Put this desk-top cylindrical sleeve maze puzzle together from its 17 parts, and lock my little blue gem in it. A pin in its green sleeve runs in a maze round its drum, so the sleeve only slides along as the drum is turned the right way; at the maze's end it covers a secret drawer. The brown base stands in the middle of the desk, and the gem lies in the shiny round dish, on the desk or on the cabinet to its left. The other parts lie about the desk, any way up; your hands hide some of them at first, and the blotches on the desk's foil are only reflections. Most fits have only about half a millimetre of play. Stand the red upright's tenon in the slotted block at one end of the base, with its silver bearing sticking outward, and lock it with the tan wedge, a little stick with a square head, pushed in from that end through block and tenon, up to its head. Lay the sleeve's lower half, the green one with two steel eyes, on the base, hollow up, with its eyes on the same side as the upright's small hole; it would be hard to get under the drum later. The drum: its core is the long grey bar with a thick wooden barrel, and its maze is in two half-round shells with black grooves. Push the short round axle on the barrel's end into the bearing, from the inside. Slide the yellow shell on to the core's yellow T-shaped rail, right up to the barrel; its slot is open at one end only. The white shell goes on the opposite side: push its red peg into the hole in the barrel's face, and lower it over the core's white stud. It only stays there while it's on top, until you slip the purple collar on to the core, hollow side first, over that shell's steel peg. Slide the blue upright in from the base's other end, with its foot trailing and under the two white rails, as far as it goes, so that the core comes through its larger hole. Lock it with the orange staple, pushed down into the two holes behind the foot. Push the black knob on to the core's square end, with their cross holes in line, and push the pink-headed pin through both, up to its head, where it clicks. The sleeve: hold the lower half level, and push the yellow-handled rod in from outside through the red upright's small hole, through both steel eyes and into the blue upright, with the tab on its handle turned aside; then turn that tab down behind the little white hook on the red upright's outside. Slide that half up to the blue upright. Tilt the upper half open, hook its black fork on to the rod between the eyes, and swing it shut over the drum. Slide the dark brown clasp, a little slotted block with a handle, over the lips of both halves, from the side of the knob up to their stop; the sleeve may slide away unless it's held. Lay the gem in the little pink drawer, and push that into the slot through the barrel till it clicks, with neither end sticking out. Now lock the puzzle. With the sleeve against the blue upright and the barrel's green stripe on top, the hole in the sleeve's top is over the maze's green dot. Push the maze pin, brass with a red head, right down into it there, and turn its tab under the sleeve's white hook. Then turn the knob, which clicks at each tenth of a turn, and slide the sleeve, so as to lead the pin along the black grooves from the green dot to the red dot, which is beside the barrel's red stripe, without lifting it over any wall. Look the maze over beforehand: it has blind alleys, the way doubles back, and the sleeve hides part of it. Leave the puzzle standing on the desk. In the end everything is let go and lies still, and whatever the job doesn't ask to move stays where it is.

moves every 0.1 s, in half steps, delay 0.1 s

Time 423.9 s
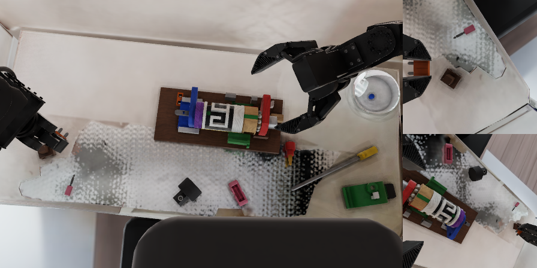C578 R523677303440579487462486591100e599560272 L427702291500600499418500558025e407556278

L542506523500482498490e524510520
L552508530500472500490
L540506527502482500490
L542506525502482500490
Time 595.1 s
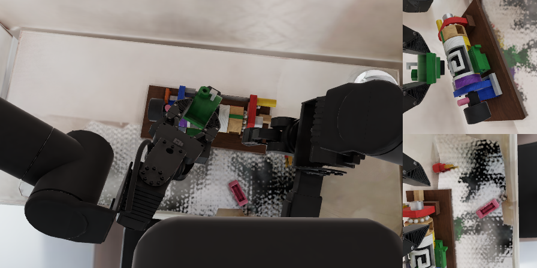C578 R528687285482597513403480514060e592555274 L499679301529571564413492548043e409594284

L506476523472480504490
L508476523472482504490
L506476525473480506490
L506476527473480506490
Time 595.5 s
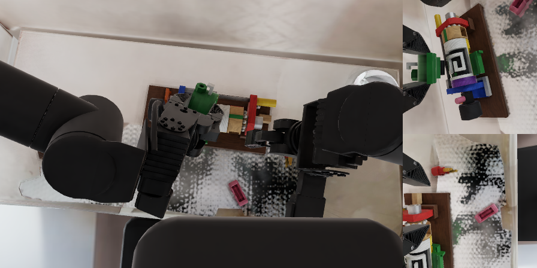C578 R528688285482597513403480513060e591555274 L498677302517586548407499536043e411585287

L506478527472480504490
L504478528472478504490
L504482528471478506490
L506486527471480506490
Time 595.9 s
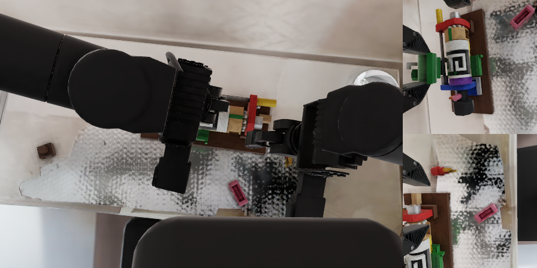C578 R528688284482598513403480513060e591555274 L498674305507596528402501521043e414580289

L506500525486488503490
L502510520
L500516506e510498505
L500516504e510496505
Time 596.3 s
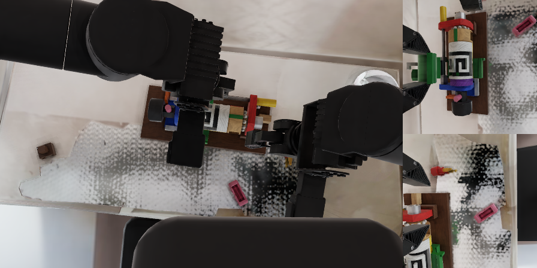C578 R528688284482598513403480513060e591555274 L499675308504598520401501514044e417579290

L499512508500498502490
L497512508
L500514506
L500510504
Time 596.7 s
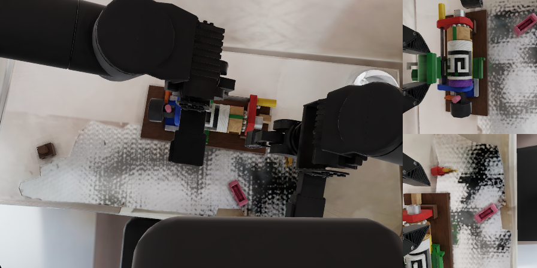C578 R528688284482598513403480513060e591555274 L499677309503598519401500514044e419579291

L500504504
hold
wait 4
Le488528495
Le479556490
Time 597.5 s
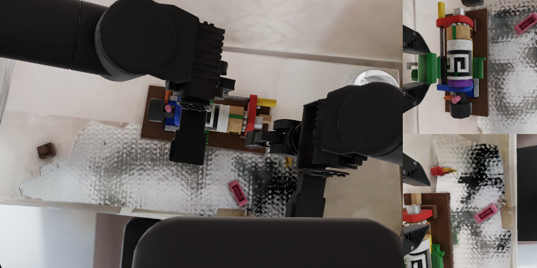C578 R528688284482598513403480513060e591555274 L499678309503598520401500514044e419581291

Le475570486
L502502496e479572484
L502502496e483572481
L502500496e488572479
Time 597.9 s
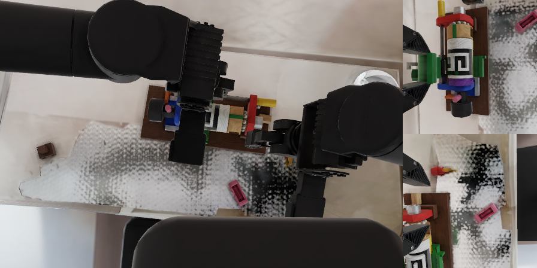C578 R528688284482598513403480513060e591555274 L498678309502598520401499514044e415593288

Le492572477
Le496572476
Le500570474
Le504570472
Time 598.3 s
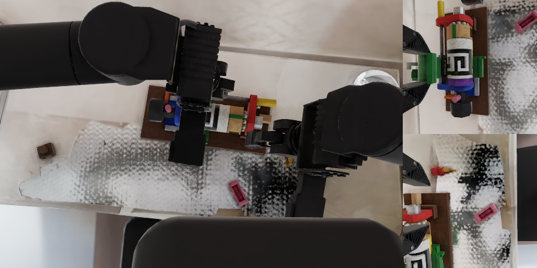C578 R528688284482598513403480513060e591555274 L498678309502598520401499514044e414607284

Le506554478
L504500498
hold
hold
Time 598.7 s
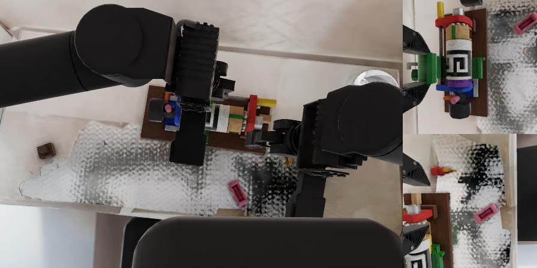C578 R528688284482598513403480513060e591555274 L499678309503598519401500514044e414616280

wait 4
L498502504496500500490
L497506508
L499508510
L502508506e499482510
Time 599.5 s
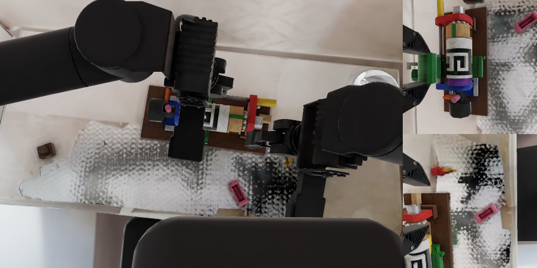C578 R528688284482598513403480513060e591555274 L498679310503598518401500514044e415615281

L502510506e499478512
L497512508
L498508504
L500508504
